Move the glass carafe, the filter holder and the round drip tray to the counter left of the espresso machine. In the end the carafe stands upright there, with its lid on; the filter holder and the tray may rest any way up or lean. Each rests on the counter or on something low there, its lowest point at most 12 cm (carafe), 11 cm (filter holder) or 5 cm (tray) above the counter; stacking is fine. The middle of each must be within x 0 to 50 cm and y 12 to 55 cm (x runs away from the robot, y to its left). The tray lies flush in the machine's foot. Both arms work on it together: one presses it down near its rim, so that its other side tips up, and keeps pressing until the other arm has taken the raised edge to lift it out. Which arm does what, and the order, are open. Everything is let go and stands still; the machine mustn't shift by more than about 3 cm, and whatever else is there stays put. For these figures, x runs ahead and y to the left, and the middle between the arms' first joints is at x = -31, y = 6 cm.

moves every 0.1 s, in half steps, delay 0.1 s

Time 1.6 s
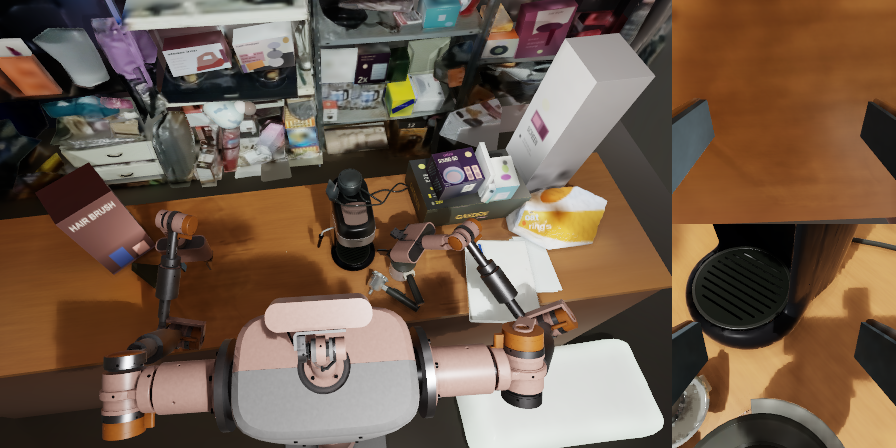C558 R531799416444573540558500582078e628776335 L374804398501600500600499506078e370782336

R502510506e516488501
R504502504e506494502
R506498506
R506496506
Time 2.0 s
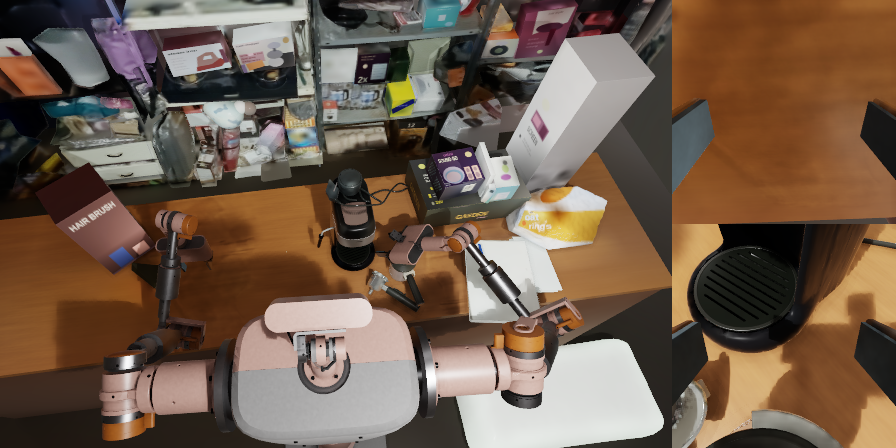C558 R530801416442572539556501583078e631774335 L374804398501600500600499506078e370782336

R506496506
R506496506
R504498504
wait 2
L500500504502502500500e500500500
L505502512504508500500e498500498
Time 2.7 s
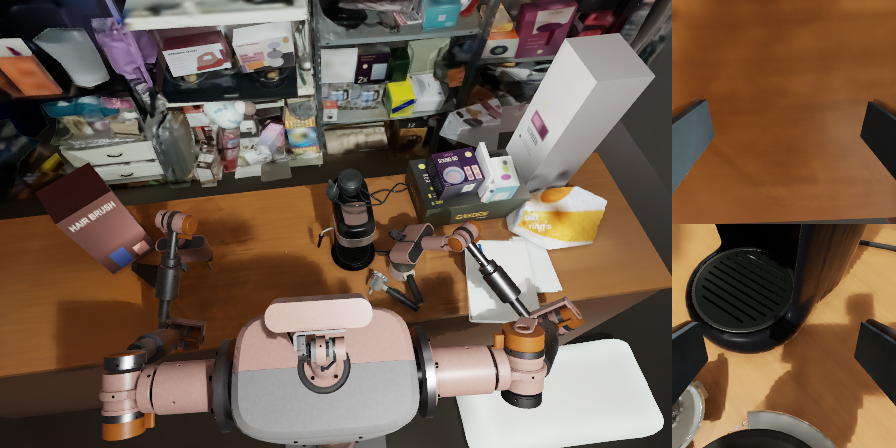C558 R530801416442572539557500582078e631774335 L374804398501600500600499506078e370782336

L511506523510518503500e494502496
L516508535516528505500e492504494
L524512543518536505500e491504489
L533512550522542505500e489504489
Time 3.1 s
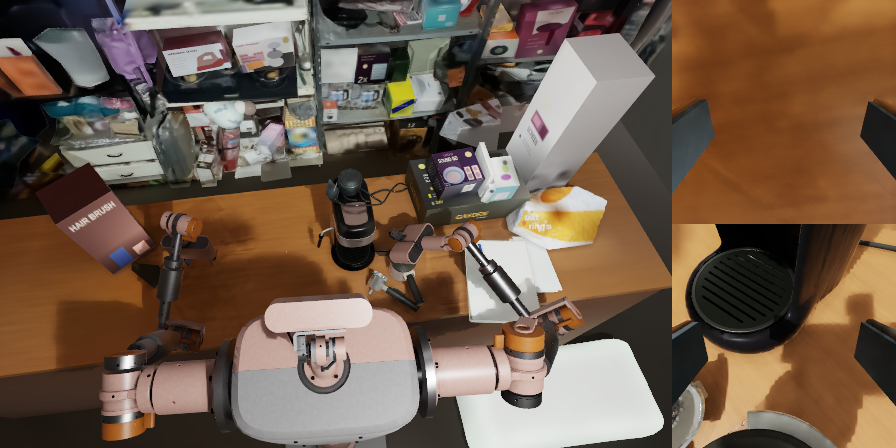C558 R530801416442572539557500582078e631774335 L377805404500600508599501490078e369782335

L541512556526550507500e487506485
L553512559528556509500e487506485
L565510557529562512500e485506483
L577508554533568512500e483508481
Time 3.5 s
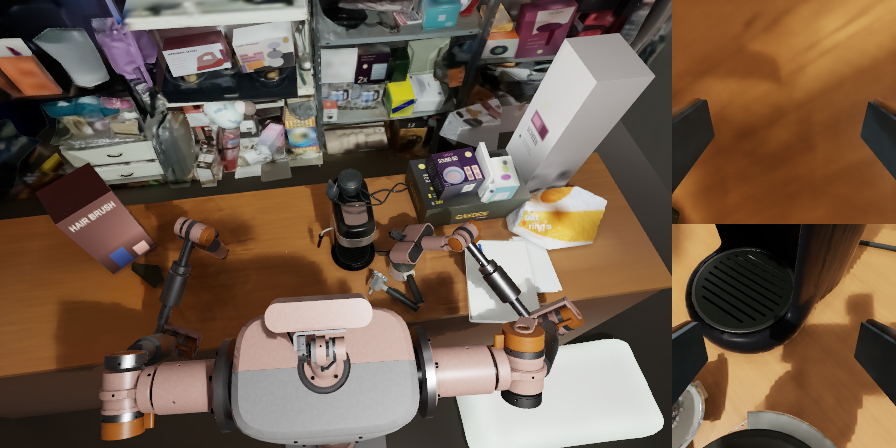C558 R530801416442572539557500582078e631774335 L387807416501596527588512453078e366783333

L590504549535570514500e483508479
L602502539535572514500e483506481
L615500528535574514500e483506481
L623500514537576514500e483506479
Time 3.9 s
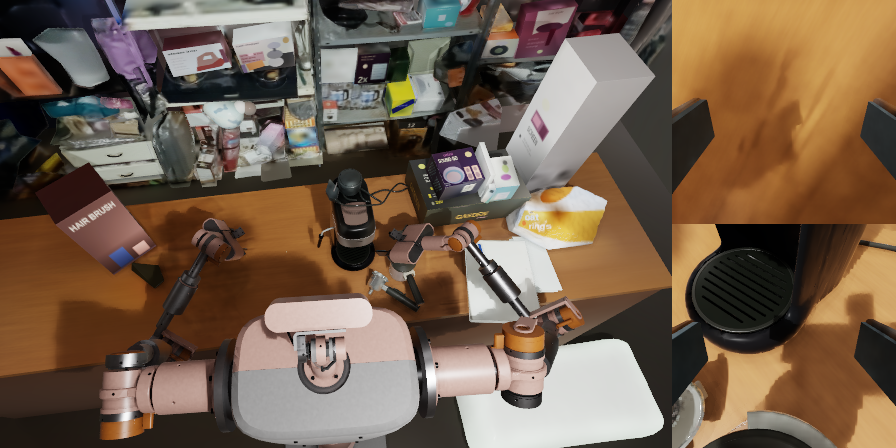C558 R530801416442572539557500582078e631774335 L407808426513587548551536422078e363785329

L632496499539576514500e483506477
L635494483541572514500e483506477
L636490469541570512500e483506477
L633488453542568510500e485506477
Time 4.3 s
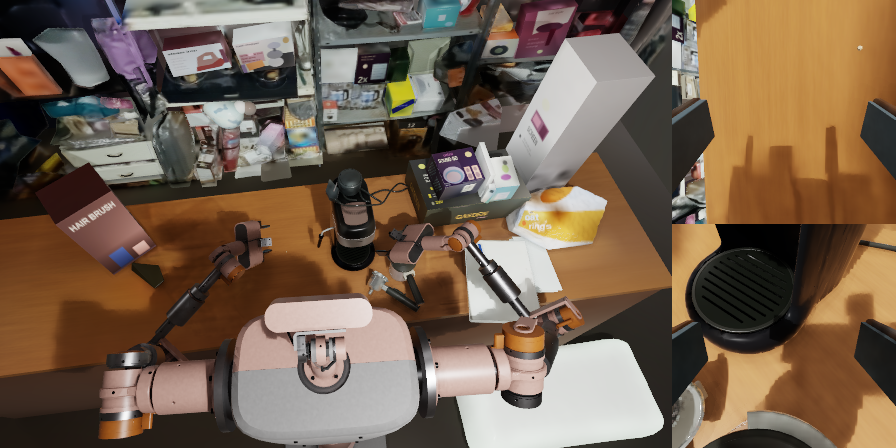C558 R530801416442572539557500582078e631774335 L434806426534573560500564423078e360786324

L627486442540562506500e485504479
L620484432538556504500e487504481
L608482427536552504500e489504481
L596480427534546502500e491504484
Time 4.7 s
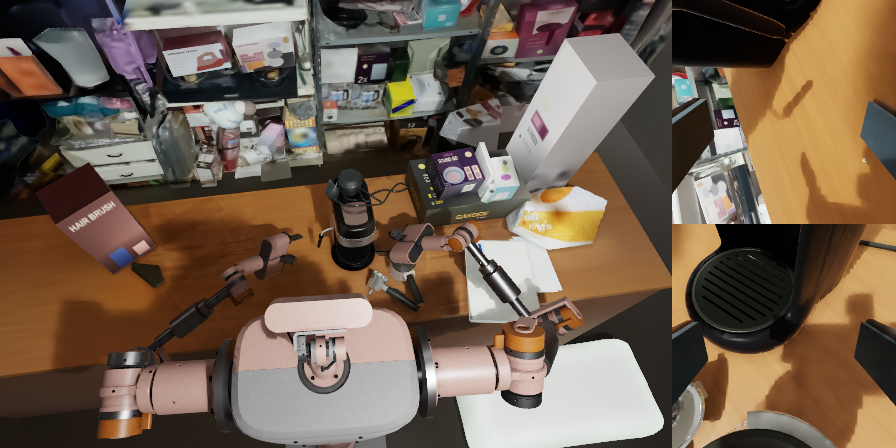C558 R530801416442572539557500582078e631774335 L459802414558557558467582453078e357787320

L582480430530538498500e491502486
L565484435524532497500e491502487
L551486445520524499500e493502490
L536488460514518497500e496502492
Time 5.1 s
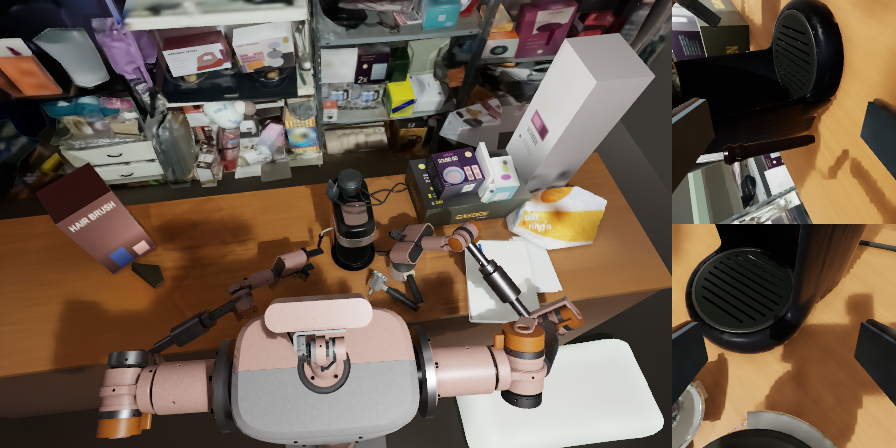C558 R530801416442572539557500582078e631774335 L475798401573545552458589482078e355787317

L521494475508510498500e496500494
L507498490e498500498
hold
hold
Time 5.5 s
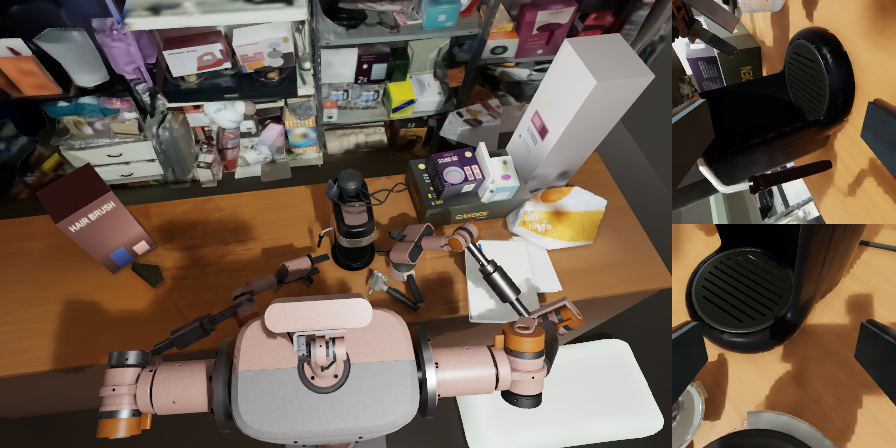C558 R530801416442572539557500582078e631774335 L479797397576541550458590489078e355787317

hold
hold
R496506506498496500482 L504506508500500500493
R491512512498496498482 L505512512500500500493
R489518513496496496475 L505518516500500500490
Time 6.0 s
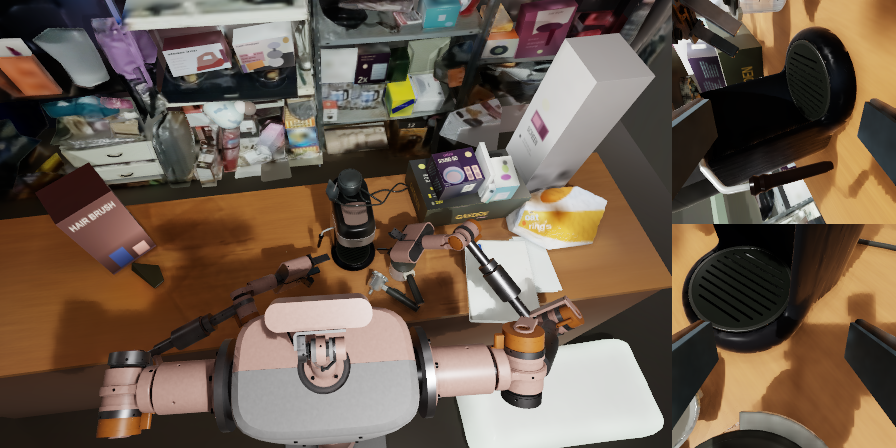C558 R530801417442572539556500583065e631774336 L479797397576541550458590489074e355788317

R485520511496496496480 L507516516500500500491e524512491
R486522509496496496476 L507516516500500500489e529516487
R484522505496496496481 L509516516498500498491
R484522503496498494478 L507516516500500500489
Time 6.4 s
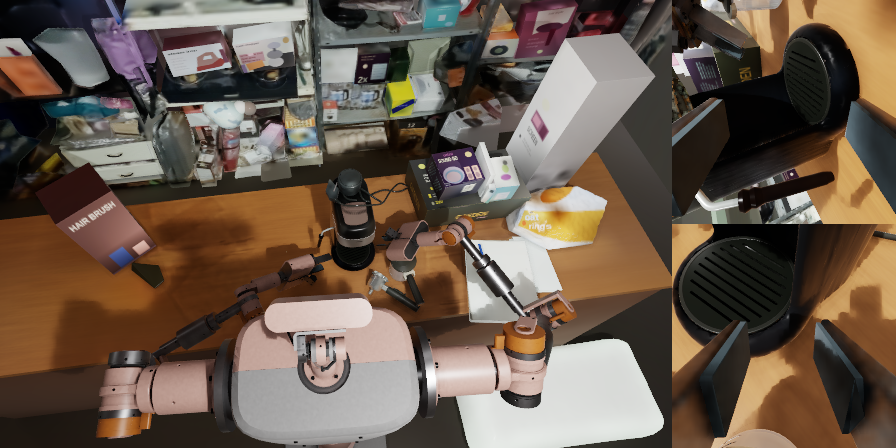C558 R527805419443575535553501585031e627774340 L481801400577541549459590490061e359789316

R484522501496498494483 L507516518500500500491e522508497
R482520501498498496489 L507516516500500500489e524510493
R480520501498498496493 L507516516498498498491
R478520501496498496493 L507516516500498500489
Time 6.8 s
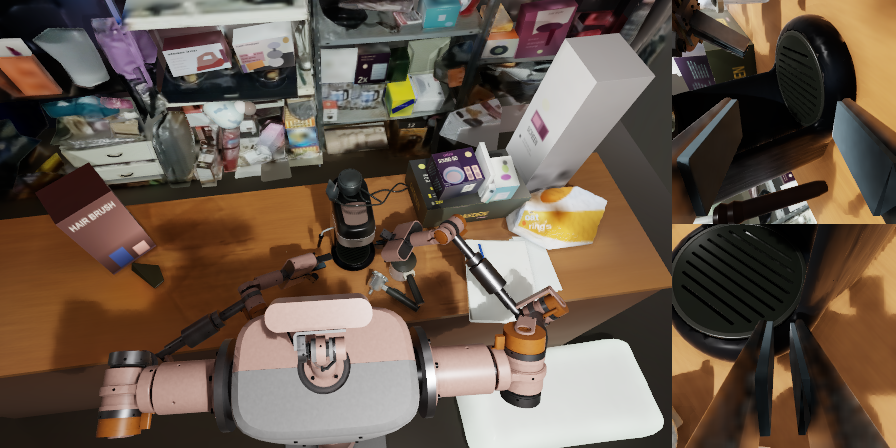C558 R524810420446577533552501585006e623774343 L483804403577541549458590490047e362790316

R478518501496498496500 L507514516500500500491
R486510499 L505510510
R486508499 L503508510500500500490e520508493
R486510499500500498500 L505510510500500500491e525510489
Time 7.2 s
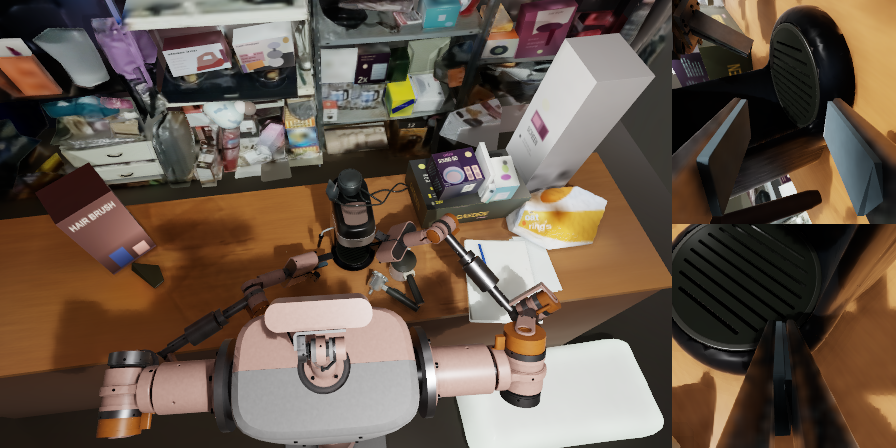C558 R521813420447579531551501586000e620775345 L484806406577541549458590490036e364790317

R486510499 L505510510
R486508499498498498500 L503510510498500500492
R486508499 L506508508500500500492
R486508501 L506506508e518506495
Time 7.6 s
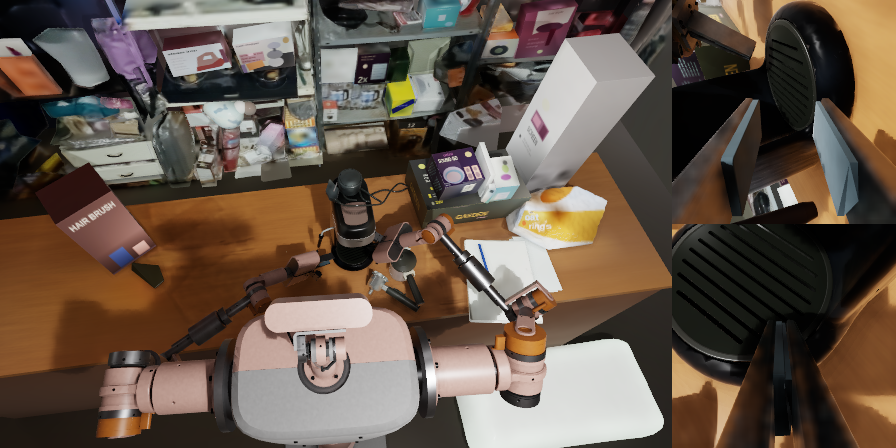C558 R518815420448580530551501586000e617776346 L485809408577541549458590489026e367791317

R488508499500500498500 L506506508e518506493
R492508500 L506506506
R492508500 L506506506
R494508500 L506504504
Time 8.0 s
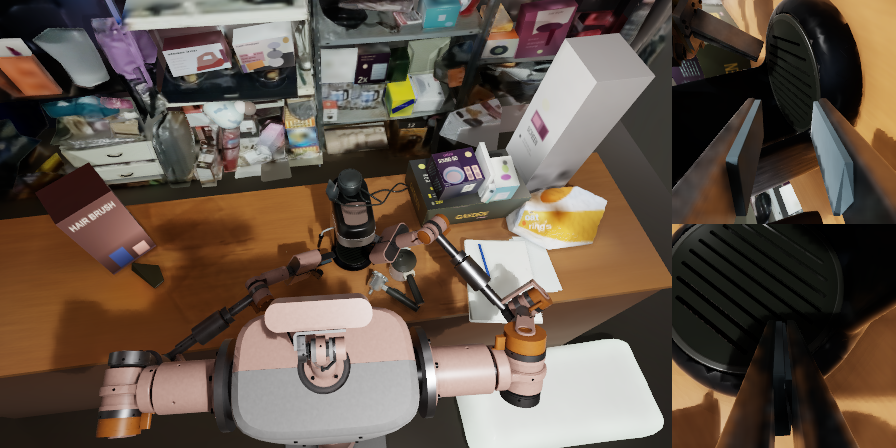C558 R516816420449581530550500586000e615776347 L486810409577541549459590490025e369792316

R496508500 L504504504
R496508500498500498500 L504504504
R496506500 L504502504e516506495
R496504500 L504500504e516506493
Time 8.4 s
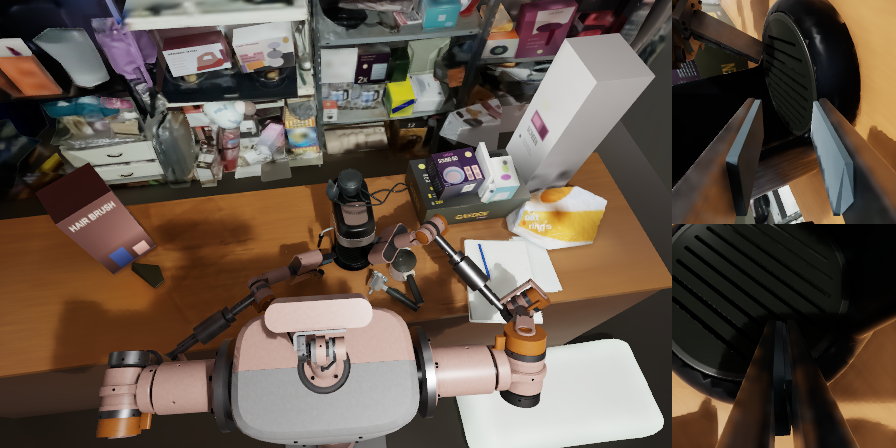C558 R515818420449581529550500586000e614776347 L487810410577541549458590490025e370792317

R498504500 L504502502
R500506500 L502502502
R500506500 L502502502
R500504500 L504502502
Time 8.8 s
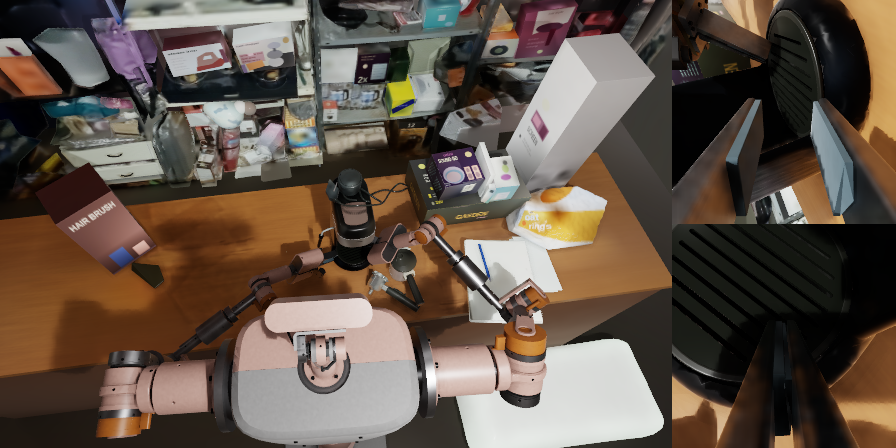C558 R515818420450581529551500586000e614776347 L488810411577540549459591490025e372793316

R500506498 L504502502
R500506498 L504502502
R500506500 L502502502
R500506500 L502502504
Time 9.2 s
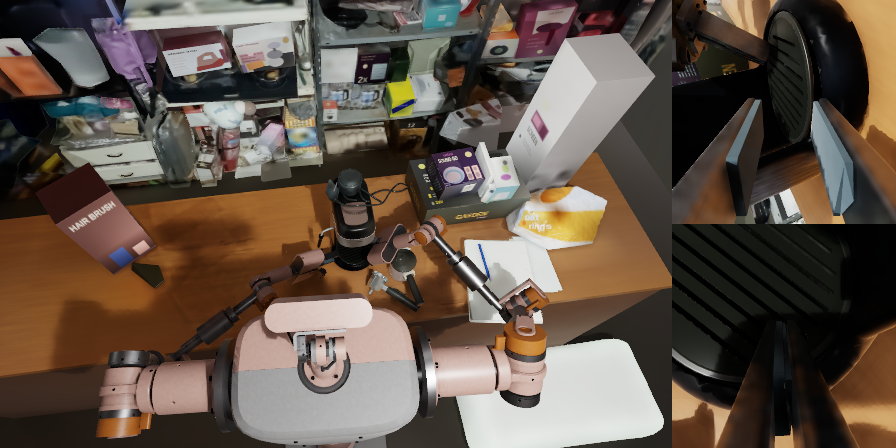C558 R515819420450581529551500586000e614777347 L488811411577541549459590490025e373793316

R500506500 L504502504e514504495
R498506498 L504502502e516504493
R500506500 L504502502
R500506498
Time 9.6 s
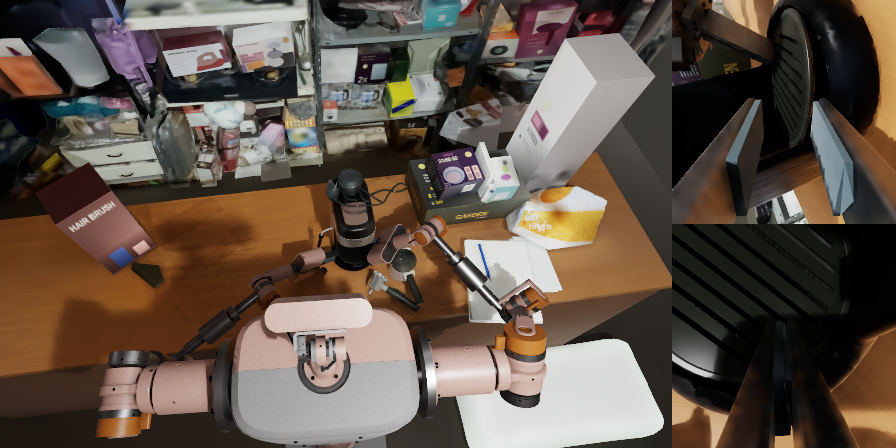C558 R515819420449581530551500586000e614777347 L489811412577540549459591491025e375793316

R500504498
hold
R500504498
R500504498
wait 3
L502506508502500502500
L503512518504502504500
L507514520
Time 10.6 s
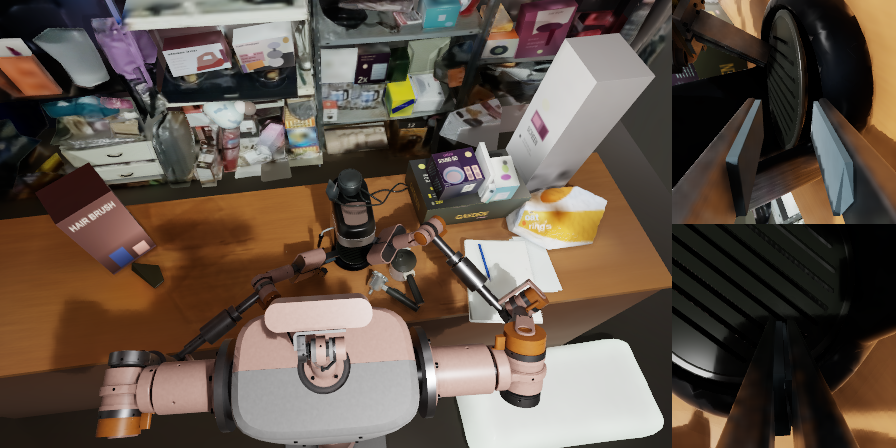C558 R514819421449581530551500586000e614777347 L489813413577541549458590491025e376793316

L511512517
L515512513
L519510513
L517508511
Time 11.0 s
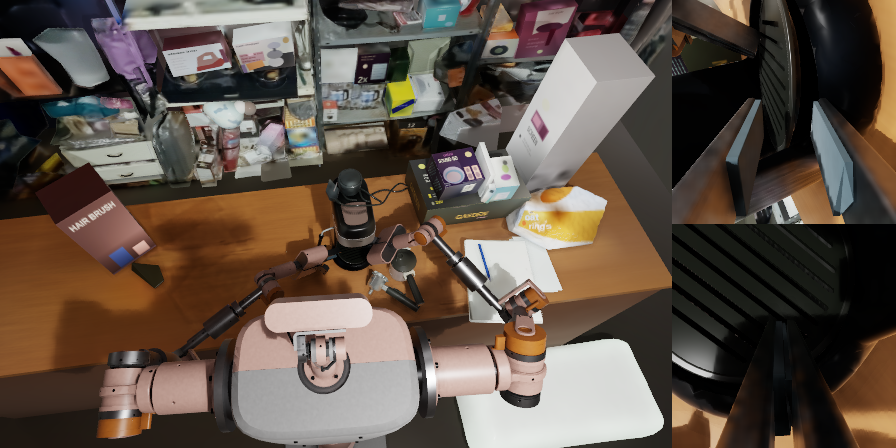C558 R514819421449581530551500586000e614777347 L490814416577541549457590492025e377792319

R500500500 L500500500
L500500500
L502506500
L504504504
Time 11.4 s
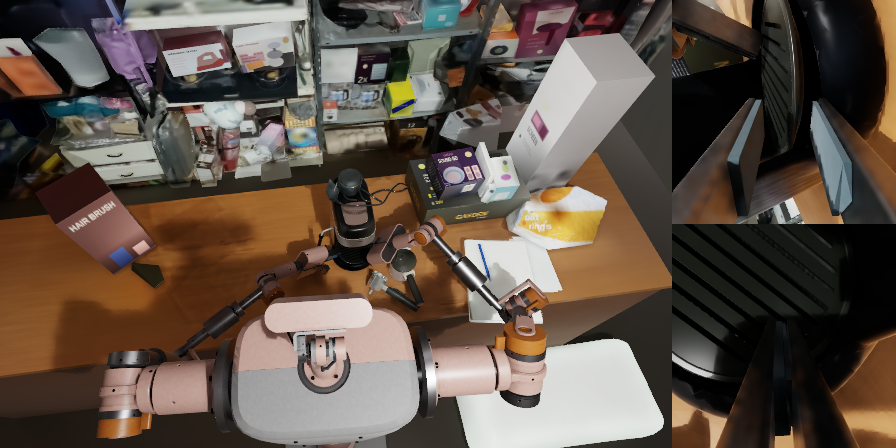C558 R514819421449581530551500586000e614777347 L492815416577541549457590492024e377792320

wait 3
L502498500
R500502500 L506494500
L508496500
L508500502
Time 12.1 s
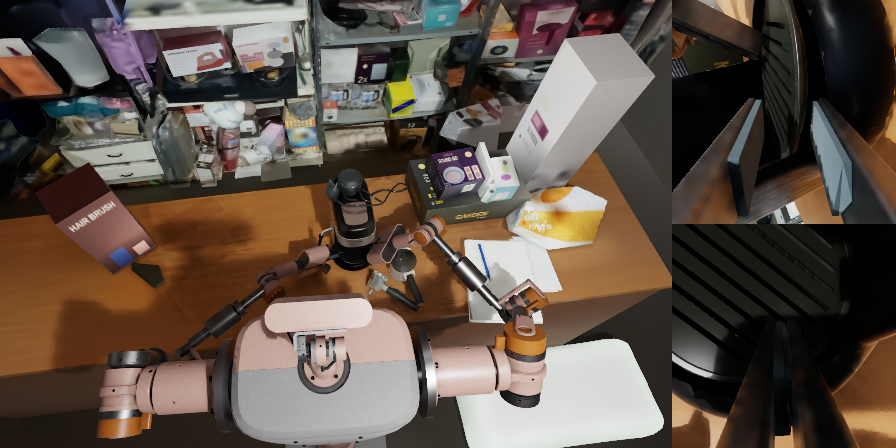C558 R514819421449581530551500586000e614777347 L492815417577541549458590492024e378792320

L506500502
L504502502
L506502502
L506502502
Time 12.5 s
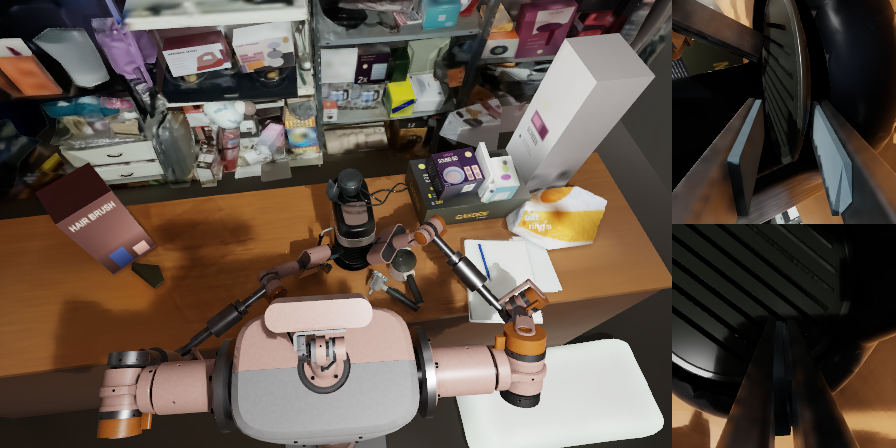C558 R514819421449581530551500586000e614777347 L493815417577541549457590491024e379792321

L504500502
hold
L504500502
L504502502
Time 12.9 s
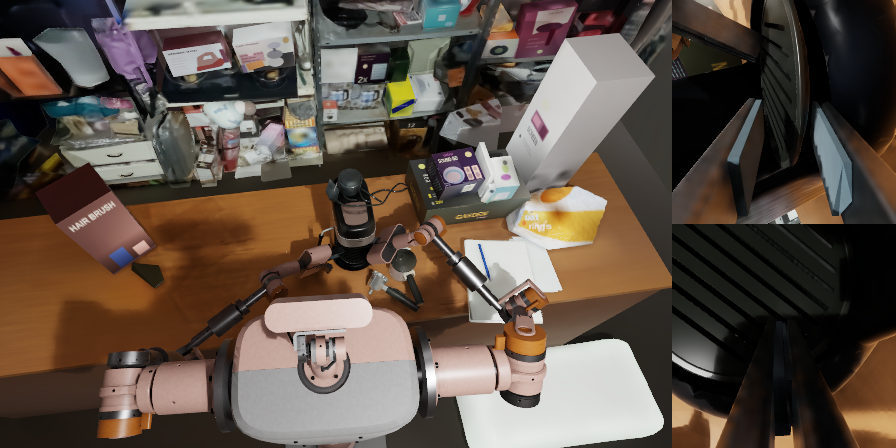C558 R514819421449581530551500586000e614777347 L494816417577541549457590491024e380792321

L504502502
L504502502
L504502502
L502502502500500500477
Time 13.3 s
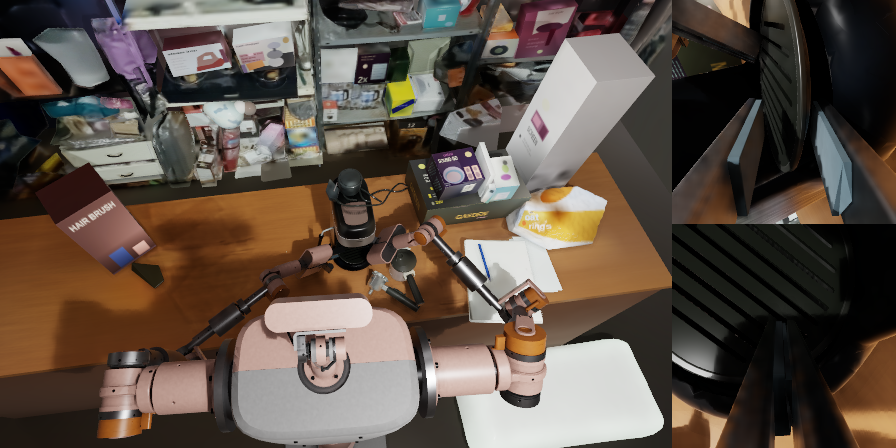C558 R514819421449581530551500586000e614777347 L495816418577541549457590491024e380792321

L500504500500500500477
L498502500500500500491
L498502500500500500491
L498502500500500500491
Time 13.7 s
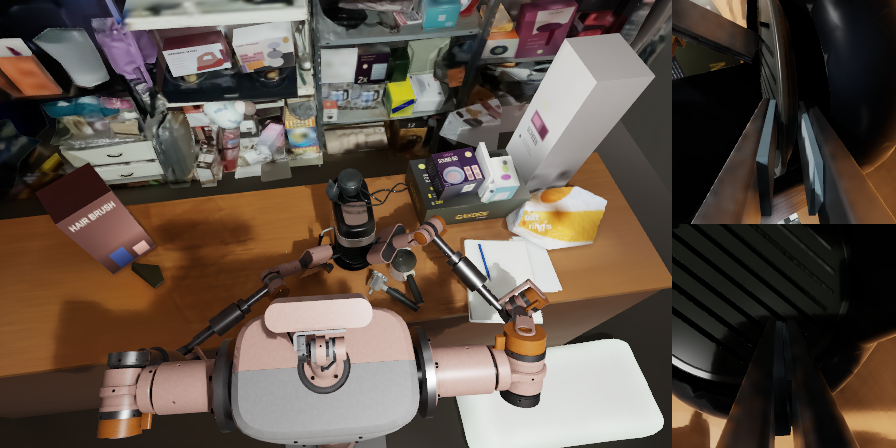C558 R514819421449581530551500586000e614777347 L495817418577542549457590492010e381792321

hold
hold
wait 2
R502490498
R504480498
